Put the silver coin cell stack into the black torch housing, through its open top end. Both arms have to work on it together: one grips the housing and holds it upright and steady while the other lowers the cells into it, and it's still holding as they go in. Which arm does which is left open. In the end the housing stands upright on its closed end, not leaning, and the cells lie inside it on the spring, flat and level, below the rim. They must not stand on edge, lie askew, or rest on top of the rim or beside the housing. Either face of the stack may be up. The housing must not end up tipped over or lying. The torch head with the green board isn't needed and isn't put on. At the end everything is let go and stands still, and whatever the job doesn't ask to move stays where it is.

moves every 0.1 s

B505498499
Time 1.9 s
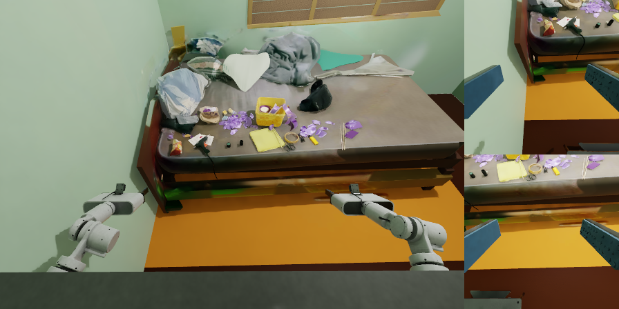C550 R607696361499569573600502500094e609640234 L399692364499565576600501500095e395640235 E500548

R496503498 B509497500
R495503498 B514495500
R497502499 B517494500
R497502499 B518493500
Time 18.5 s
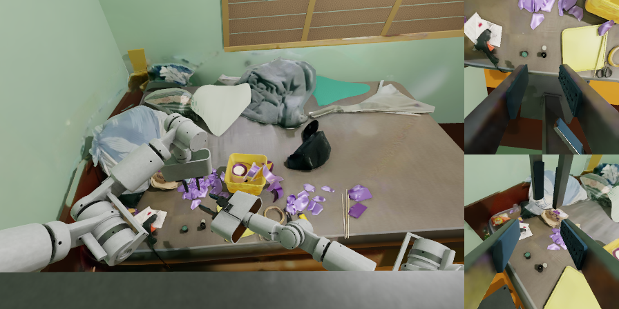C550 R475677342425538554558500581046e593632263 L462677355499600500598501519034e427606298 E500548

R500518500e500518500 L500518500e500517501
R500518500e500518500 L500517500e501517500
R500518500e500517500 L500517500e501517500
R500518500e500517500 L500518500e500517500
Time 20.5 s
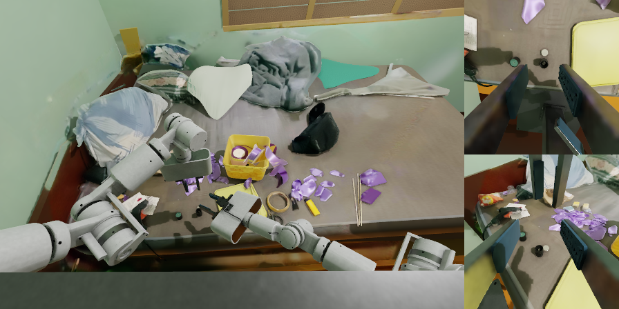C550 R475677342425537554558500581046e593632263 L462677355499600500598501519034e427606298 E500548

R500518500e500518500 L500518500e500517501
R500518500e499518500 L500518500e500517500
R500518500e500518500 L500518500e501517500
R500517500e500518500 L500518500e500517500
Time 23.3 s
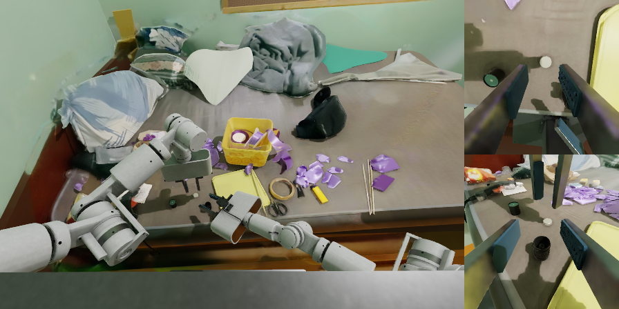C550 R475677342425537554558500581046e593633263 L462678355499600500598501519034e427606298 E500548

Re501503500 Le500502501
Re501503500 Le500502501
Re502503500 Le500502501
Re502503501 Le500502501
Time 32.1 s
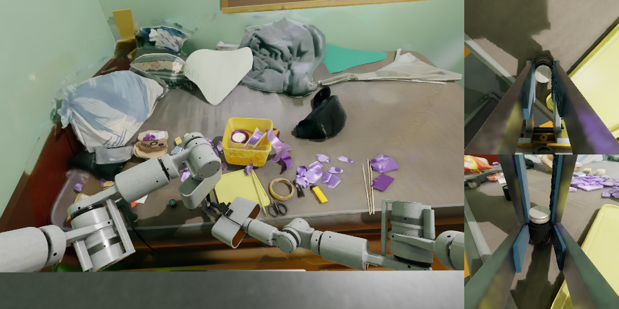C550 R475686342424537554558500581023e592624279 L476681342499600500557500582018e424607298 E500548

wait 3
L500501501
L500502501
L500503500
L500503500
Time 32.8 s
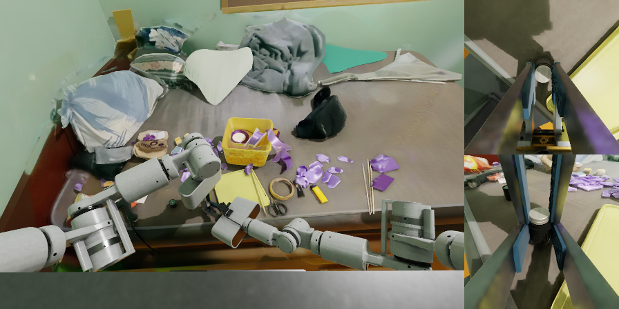C550 R475686343424537554558500581023e592624279 L475682342499600500557500582018e424607298 E500548

hold
hold
hold
hold
L500501500500500500514
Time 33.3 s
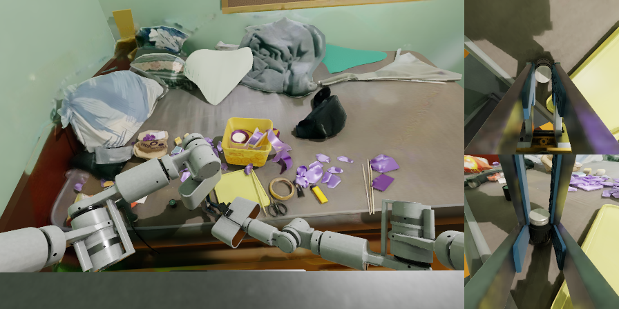C550 R475686343424537554558500581023e592624279 L475682342499600500557500582021e424607298 E500548

L500501500500500500510
hold
hold
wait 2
L500496500
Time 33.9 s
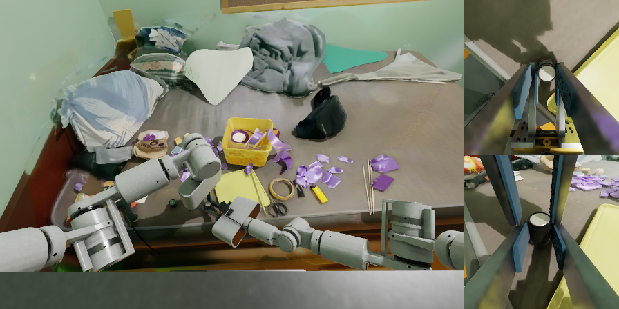C550 R475686343425537554559500581023e592624279 L475682342499600500557500582028e424607298 E500548

L500492500
L500487500
L500484500
L499480500
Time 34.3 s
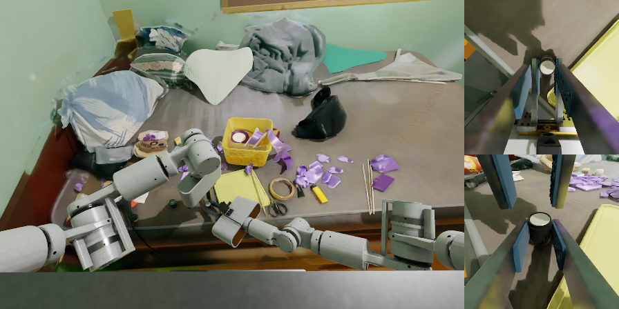C550 R475686343425537554559500581023e592624279 L476676341499600500558500582028e424606299 E500548

L500477500
L501481500
L500487500
L499494500
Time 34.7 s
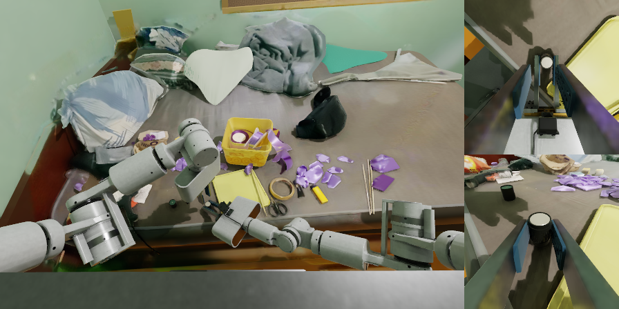C550 R475686343425537554559500581023e592624279 L475670341499600500557501582028e424604301 E500548

hold
hold
hold
R500501499500500500516
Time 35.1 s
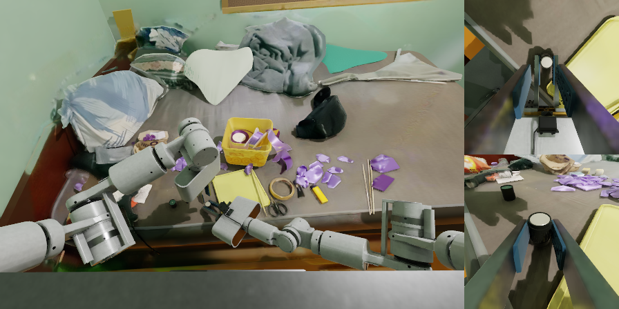C550 R475687343425537554559500581027e592624279 L475669341499600500557501582028e424604301 E500548

R500501500500500500516
R500501500500500500508
hold
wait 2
R502497499
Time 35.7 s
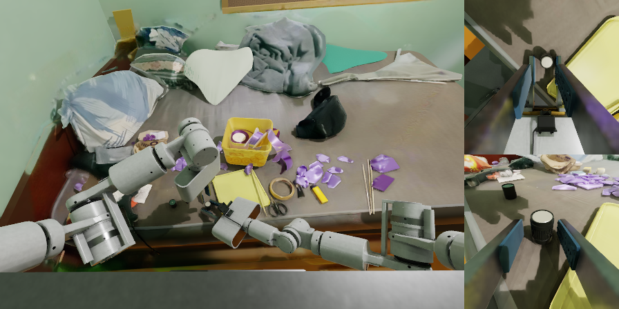C550 R475686342424537554558500581039e593624278 L475669341499600500557501582028e424604301 E500548

R504494497
R507492495
R511492494
R516490490
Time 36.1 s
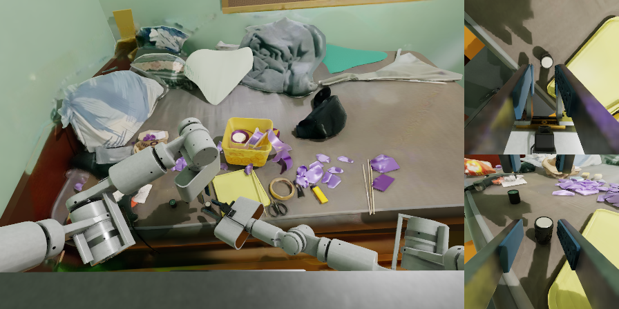C550 R478682340424537554558499582039e597630269 L475669341499600500557501582028e424604301 E500548

R520487486
R520492487
R516495487
R512497491
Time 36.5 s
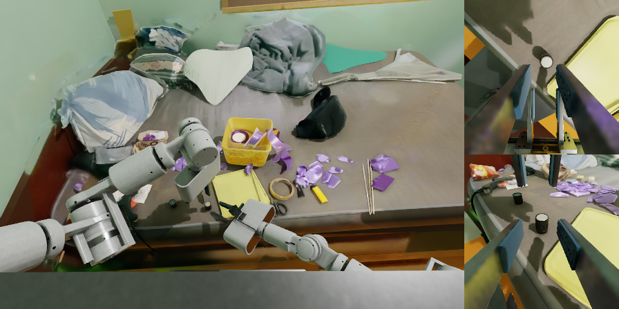C550 R485678335424537554558500581039e600637251 L475669341499600500557501582028e424604301 E500548

R508498494
R504500497
hold
hold
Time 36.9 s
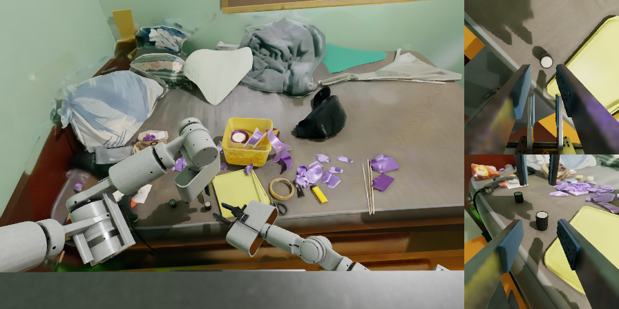C550 R487677334424537554558500581039e602638249 L475669341499600500557501582028e424604301 E500548

hold
hold
hold
hold
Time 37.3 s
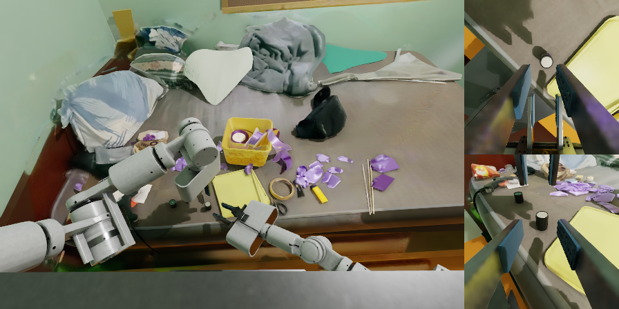C550 R487677334424537554558500581039e602638249 L475669341499600500557501582028e424604301 E500548

hold
hold
hold
hold
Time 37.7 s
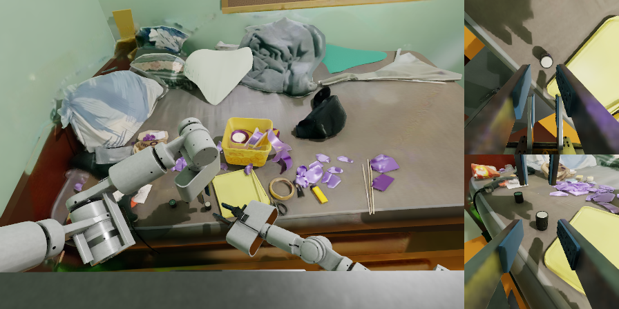C550 R487677334424537554558500581039e602638249 L475669341499600500557501582028e424604301 E500548

hold
hold
hold
hold
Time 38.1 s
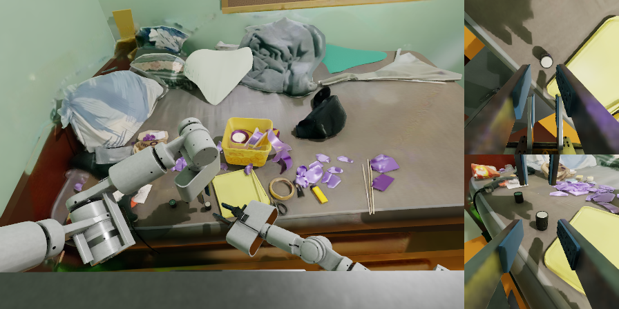C550 R487677334424537554558500581039e602638249 L475669341499600500557501582028e424604301 E500548

done
